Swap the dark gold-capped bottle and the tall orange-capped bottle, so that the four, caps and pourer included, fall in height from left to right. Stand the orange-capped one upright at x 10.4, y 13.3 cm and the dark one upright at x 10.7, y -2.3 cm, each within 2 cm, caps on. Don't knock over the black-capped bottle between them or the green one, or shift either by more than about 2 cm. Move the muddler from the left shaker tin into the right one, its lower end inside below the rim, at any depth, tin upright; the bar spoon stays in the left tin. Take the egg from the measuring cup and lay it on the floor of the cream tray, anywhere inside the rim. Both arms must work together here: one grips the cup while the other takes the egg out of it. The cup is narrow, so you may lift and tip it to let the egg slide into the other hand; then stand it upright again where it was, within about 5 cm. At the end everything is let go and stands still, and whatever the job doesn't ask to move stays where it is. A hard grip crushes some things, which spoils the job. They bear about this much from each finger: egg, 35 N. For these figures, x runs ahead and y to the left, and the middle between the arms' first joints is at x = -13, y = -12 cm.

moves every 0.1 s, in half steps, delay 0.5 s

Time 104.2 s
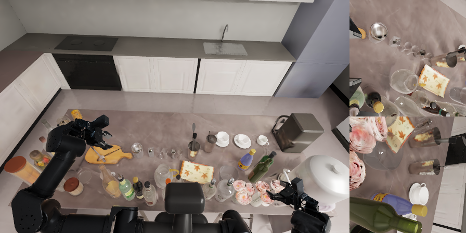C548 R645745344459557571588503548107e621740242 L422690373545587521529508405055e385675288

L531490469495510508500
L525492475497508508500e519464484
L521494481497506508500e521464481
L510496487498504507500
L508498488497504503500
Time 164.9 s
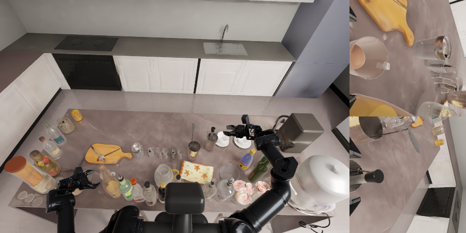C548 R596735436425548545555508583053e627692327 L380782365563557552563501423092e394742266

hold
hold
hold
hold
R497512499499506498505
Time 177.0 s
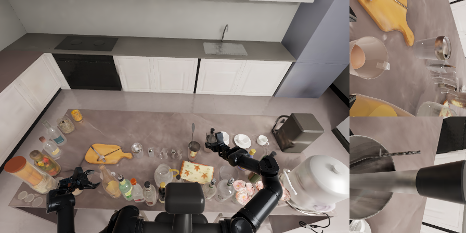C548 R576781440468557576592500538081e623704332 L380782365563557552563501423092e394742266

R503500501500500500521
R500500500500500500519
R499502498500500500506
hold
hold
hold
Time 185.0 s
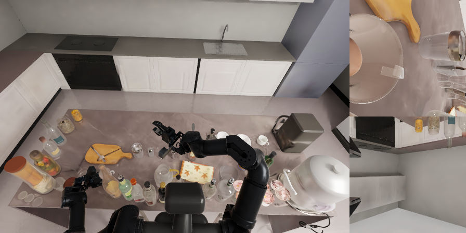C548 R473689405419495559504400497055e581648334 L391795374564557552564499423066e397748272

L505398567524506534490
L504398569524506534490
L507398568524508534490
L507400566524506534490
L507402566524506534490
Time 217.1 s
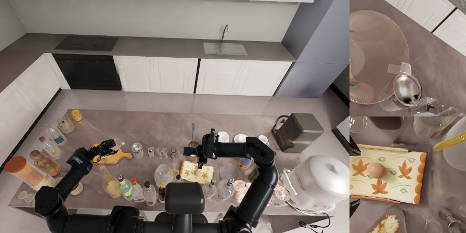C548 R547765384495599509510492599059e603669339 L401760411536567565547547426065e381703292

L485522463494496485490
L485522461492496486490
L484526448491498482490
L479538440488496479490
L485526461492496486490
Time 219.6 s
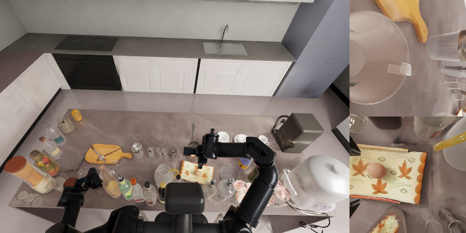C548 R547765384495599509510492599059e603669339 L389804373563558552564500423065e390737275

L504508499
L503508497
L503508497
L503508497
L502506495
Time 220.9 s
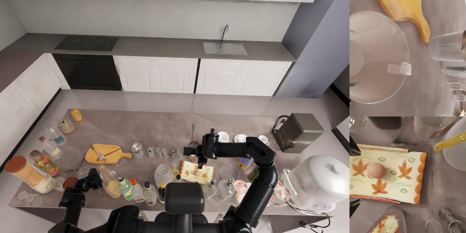C548 R547765384495599509510492599059e603669339 L389806374563558552564501423066e391739277

hold
hold
L494482496
L486466491
L470438479
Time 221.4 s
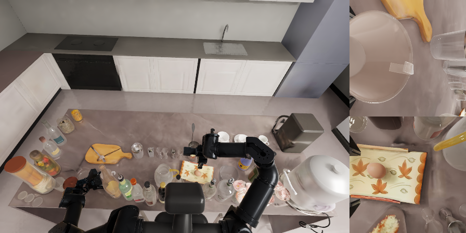C548 R547765384495599509510492599059e603669339 L390807373563558552564500423094e390738275

L465418471
L462404468
L464400469
L475396480
L485392489
L492410495
L496428500
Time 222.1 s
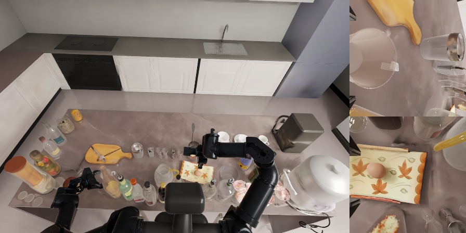C548 R547765384495599509510492599059e603669339 L384791369563557552564500423094e387730270

L499462498
L500484500
hold
hold
hold
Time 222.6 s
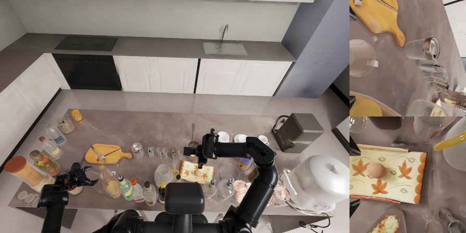C548 R547765384495599509510492599059e603669339 L380769366563558552564500423094e386723263

hold
hold
hold
hold
hold
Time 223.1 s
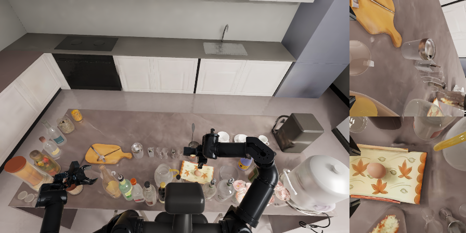C548 R547765384495599509510492599059e603669339 L380766366563558552564500423094e386722262

hold
hold
hold
hold
hold
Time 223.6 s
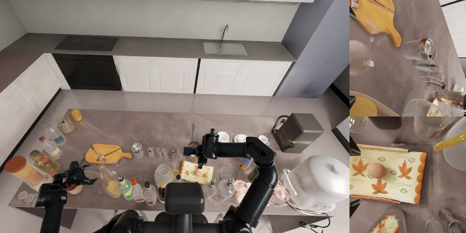C548 R547765384495599509510492599059e603669339 L380766366563558552564500423094e386722262

done
